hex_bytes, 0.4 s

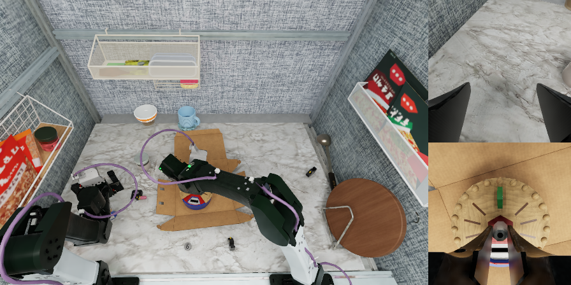R -59 730 398, 9 80 59, 99 0 -16, 19. L -422 714 415, -42 14 89, 90 -4 43, 85. Camera 806, 1 76 65, 100 -1 0

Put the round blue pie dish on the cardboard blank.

7C580383D7F57FD7FBFFF800800800800800800000
